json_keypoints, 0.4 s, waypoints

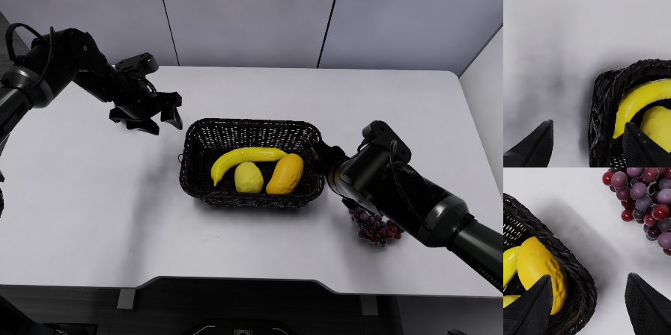R 294 -170 155, 44 -8 -90, -69 -67 -28, 50. L 408 170 140, 11 -32 -94, 7 -94 33, 49. Camera 24 -22 693, 47 2 -88, 4 -100 0
{"right": {"points": [241.8, -161.1, 262.6, 318.3, -146.9, 164.7, 269.8, -193.8, 145.2]}, "left": {"points": [394.6, 208.1, 253.1, 410.0, 137.3, 151.5, 405.4, 202.4, 128.8]}}

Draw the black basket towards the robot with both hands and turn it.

{"right": {"points": [242.8, -162.8, 264.6, 319.7, -147.9, 167.2, 271.5, -194.5, 147.1]}, "left": {"points": [390.6, 217.9, 269.5, 410.2, 146.0, 169.3, 404.6, 211.2, 145.5]}}
